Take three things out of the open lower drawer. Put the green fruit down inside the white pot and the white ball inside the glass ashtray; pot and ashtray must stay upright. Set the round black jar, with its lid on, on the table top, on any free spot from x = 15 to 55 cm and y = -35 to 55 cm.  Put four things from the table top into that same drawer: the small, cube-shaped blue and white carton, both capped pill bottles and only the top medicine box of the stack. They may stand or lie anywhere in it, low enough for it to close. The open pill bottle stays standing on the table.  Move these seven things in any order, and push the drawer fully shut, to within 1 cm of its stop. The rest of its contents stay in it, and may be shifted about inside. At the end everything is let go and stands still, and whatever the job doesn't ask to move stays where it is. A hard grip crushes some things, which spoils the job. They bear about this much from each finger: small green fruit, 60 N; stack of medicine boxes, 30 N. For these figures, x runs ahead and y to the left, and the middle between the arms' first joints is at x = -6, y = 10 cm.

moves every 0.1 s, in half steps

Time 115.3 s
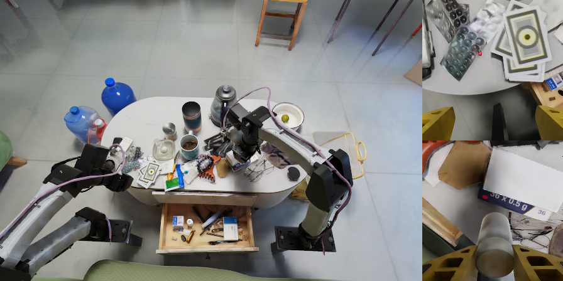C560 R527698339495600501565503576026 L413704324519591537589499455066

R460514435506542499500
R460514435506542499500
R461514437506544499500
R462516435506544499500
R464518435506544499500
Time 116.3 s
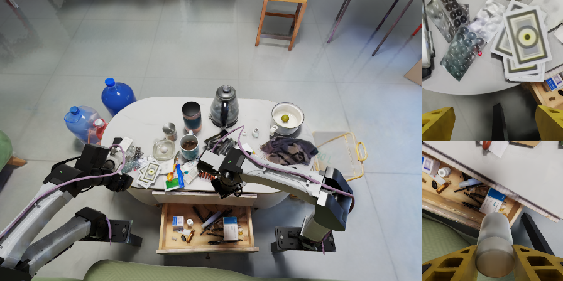C560 R511703307498600502588501547026 L413704324519591537589499455066

R470522434508544499500
R471524436508544499500
R471526436508544499500
R471536438506544497500
R471544438506542496500
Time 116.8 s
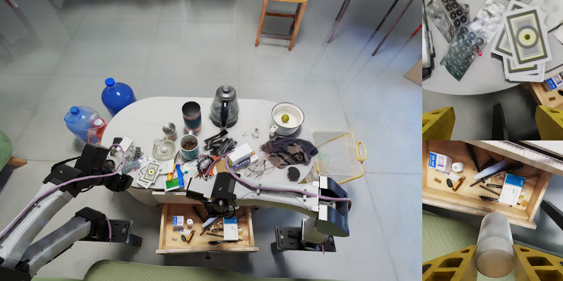C560 R503705291497600503595502530026 L413704324519591537589499455066

R469558442506540496500
R465566447506538496500
R462572457508536497500
R463580465508534497500
R464588475508528497500
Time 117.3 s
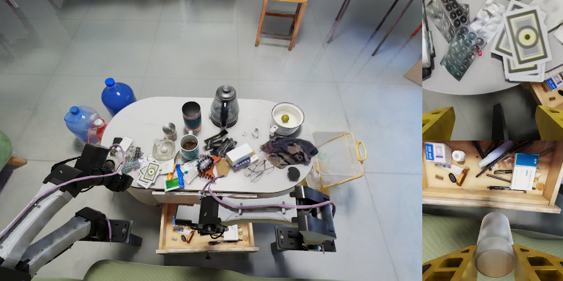C560 R497715279500600503599500514026 L413704324519591537589499455066

R464592481508524499500
R465598491508520499500
R468602497508516499500
R472606504508510499500
R475606508508508499500
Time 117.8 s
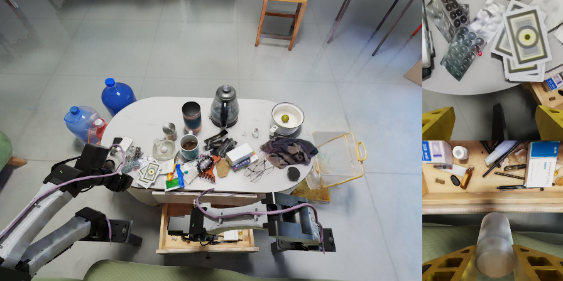C560 R490731276500600503600500506026 L413704324519591537589499455066

R477606508508506499500
R477606508508504499500
R477606508508504499500
R475606508508504499500
R473602508508504501500
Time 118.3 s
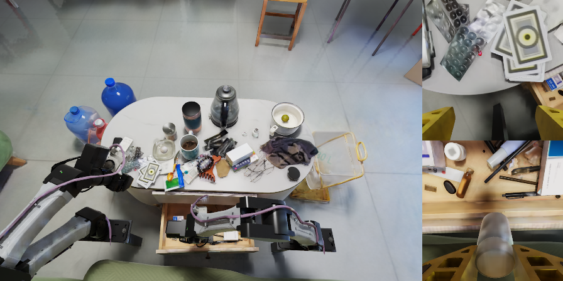C560 R486749276502600503600498505026 L413704324519591537589499455066

R469598509508504503500
R473598508508502503500
R475600508508502503500
R483602508508502503500
R489596509508502501500
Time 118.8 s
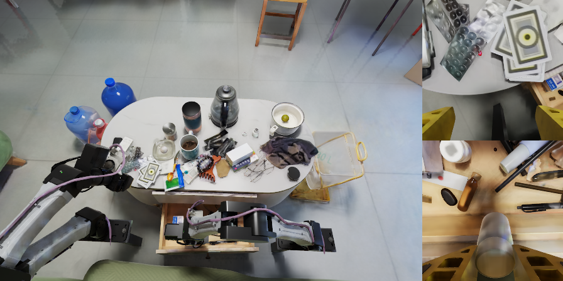C560 R482766276501600503600498505026 L413704324519591537589499455066

R493576509508502501500
R493564509508502501500
R495556508508502501500
R497554508508502501500
R505550508508502499500
